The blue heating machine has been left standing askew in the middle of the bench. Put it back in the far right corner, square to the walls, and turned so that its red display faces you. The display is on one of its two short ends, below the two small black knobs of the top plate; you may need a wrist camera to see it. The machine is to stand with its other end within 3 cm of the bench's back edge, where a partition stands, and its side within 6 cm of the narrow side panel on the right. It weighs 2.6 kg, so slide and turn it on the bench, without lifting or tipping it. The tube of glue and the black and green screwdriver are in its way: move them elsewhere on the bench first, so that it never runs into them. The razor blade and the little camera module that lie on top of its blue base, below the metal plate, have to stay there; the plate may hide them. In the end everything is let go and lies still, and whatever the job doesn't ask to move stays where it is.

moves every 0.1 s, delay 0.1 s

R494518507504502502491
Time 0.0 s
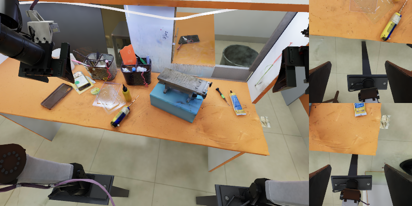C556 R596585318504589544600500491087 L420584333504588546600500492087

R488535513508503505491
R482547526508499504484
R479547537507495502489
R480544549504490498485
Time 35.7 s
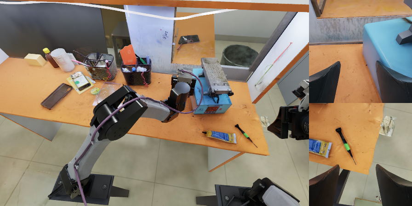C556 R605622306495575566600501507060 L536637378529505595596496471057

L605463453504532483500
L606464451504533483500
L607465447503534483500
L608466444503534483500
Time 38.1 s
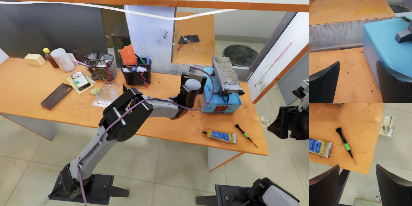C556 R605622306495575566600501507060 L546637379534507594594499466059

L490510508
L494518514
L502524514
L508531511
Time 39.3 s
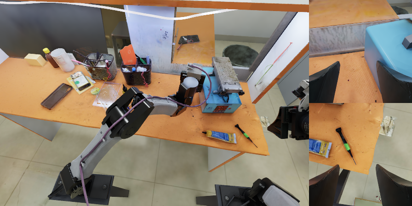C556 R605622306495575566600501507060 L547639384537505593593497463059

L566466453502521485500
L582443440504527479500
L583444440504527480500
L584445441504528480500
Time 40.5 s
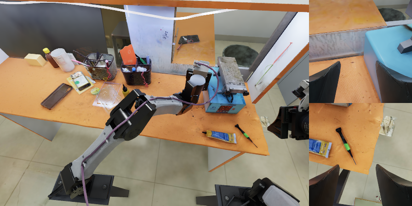C556 R605622306495575566600501507060 L555635384539503592592496461057

L598456428503534482500
L599457426503534482500
L598459424502534482500
L598460422502534482500
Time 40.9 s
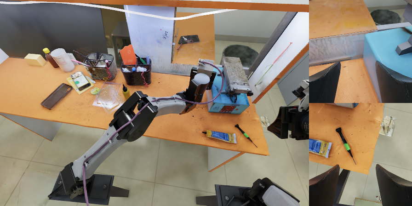C556 R605622306495575566600501507060 L560634384541503591591496459056

L500500500500500500500
L500500500500500500500
L499500498
L501500496
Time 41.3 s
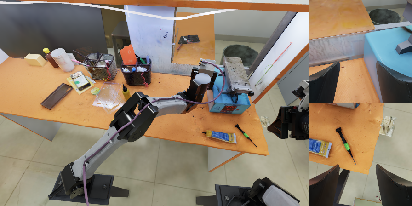C556 R605622306495575566600501507060 L560634383541504591591497459059

L502498496
L503495497
L504492498
L504493498
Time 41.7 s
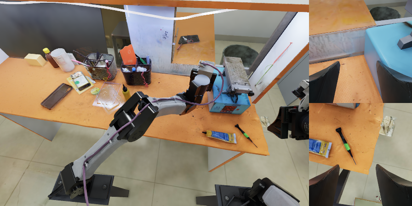C556 R605622306495575566600501507060 L559636383542505591591497458059

L504493498
L504493498
L497498499500502502500
L491503501498503505500
L491517505499502505500
L494529508500501503500
L499536506
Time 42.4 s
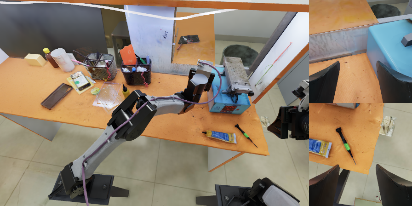C556 R605622306495575566600501507060 L557635384543504590590497457059

L504548502498501505500
L509551500497502507500
L513539499498501505500
L519522494499503503500
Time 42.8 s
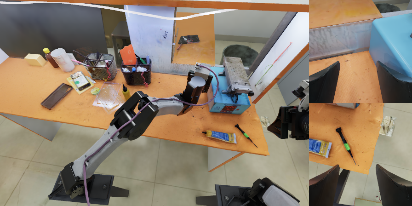C556 R605622306495575566600501507060 L558643385543507590590498457059

L522513488500505501500
L526513482499507500500
L530516475499509499500
L544510461498514496500
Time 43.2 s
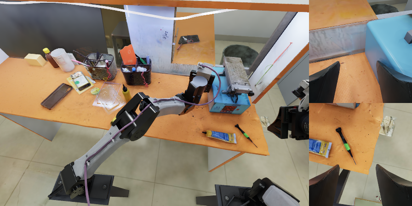C556 R605622306495575566600501507060 L560641385544506589590498456059

L559503445498520493500
L578489423498528489500
L597475401498536484500
L598476401498536485500
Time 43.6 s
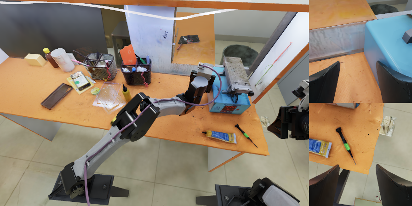C556 R605622306495575566600501507060 L560641384543505590590497457058

L599477402498537485500
L602477402499539486500
L606477400499540485500
L609478398499541486500
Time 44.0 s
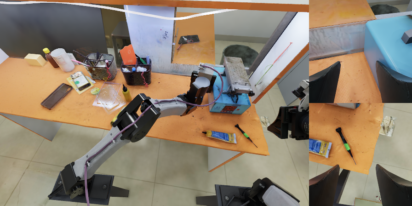C556 R605622306495575566600501507060 L562640383542506590591496458057

L610479396498541486500
L611480395498542486500
L609481394498542486500
L607482393498541486500
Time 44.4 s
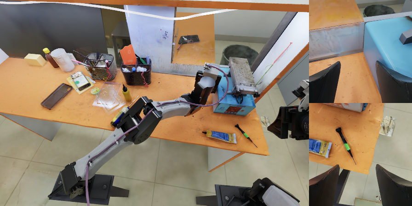C556 R605622306495575566600501507060 L569639381546505589589496454057

L605484393498541487500
L599485395498540488500
L592486397498539488500
L562505433498527494500
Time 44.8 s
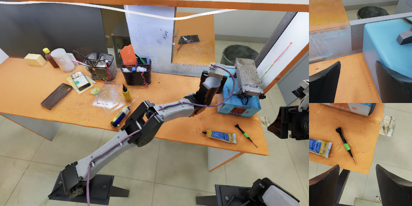C556 R605622306495575566600501507060 L573638380548505587587495452057

L535522468499516500500
L504529494499508504500
L474536518500500507500
L464525517499501507509
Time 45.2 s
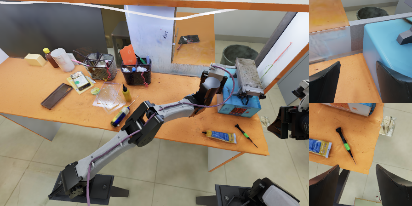C556 R605622306494575566600501507060 L572642380550504586586496450059

L458502514499500506507
L457435502505499497517
L462382488511500489513
L469429480506502495508
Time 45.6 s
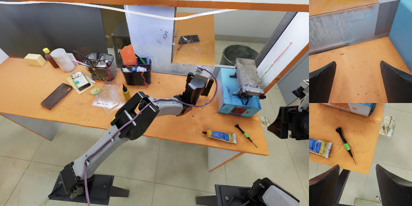C556 R605622306495575566600501507060 L554629382547502588588496453078

L473504479499503504500
L484557486494502511500
L492572493492501513500
L498544498496501508500
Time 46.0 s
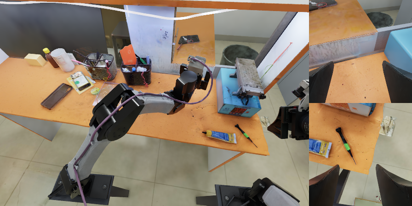C556 R605622306495575566600501507060 L549629377549504587587497451079

L500529500498501506500
L500528500498501506500
L499528500498501505500
L499528500498500505500
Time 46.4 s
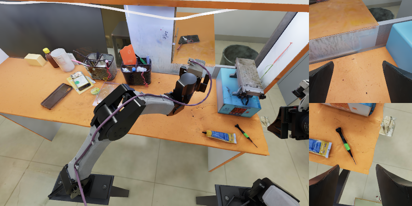C556 R605622306495575566600501507060 L549629377549504587587497451079

L499528500498500505500
L499527500498500505500
L499527500498500505500
L499527500498500505500
L499527501498500505500
L499527500498500505500
L499526500498500505500
L499524501498500504500
L499524500498500504500
L499524500498500504500
L499524500498500504500
L499524500498500504500
L499524501498500504500
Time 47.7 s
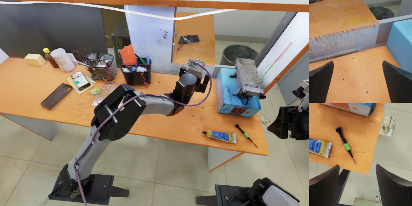C556 R605622306495575566600501507060 L549631377549505587587498451079

L499521500498500504500
L500512500
L500504501
L500503501
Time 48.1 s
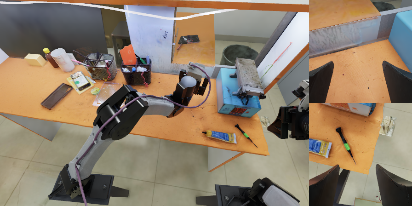C556 R605622305495575566600501507060 L548635377549507587587500451079

L500504501
L500504501
L500504501
L500504501
L500504501
L500503500
L501503500
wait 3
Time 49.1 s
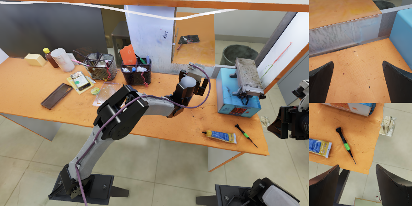C556 R605622305495575566600501507060 L548636377549508587587500451079

hold
hold
L501498500
L501498500
L501497500
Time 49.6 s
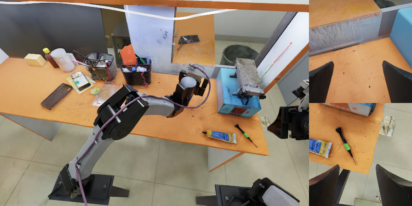C556 R605622305494575566600501507060 L548636377549508587587500451079

L501497500
L501497500
L501497500
L501497500
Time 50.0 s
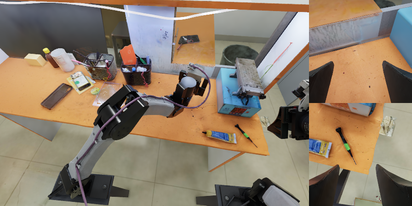C556 R605622305494575566600501507060 L548636377549508587587500451079

L501497500
L501497500
L501497500
L501497500
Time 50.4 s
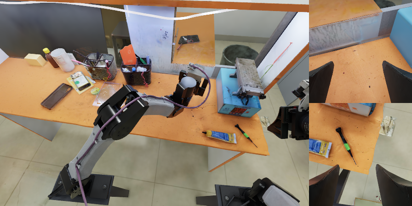C556 R605622305494575566600501507060 L548636377549508587587500451079

L501497500
L501497501
L501497500
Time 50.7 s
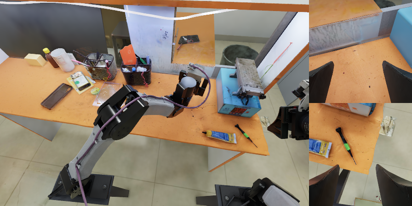C556 R605622305495575566600501507060 L548636377549508587587500451079

done
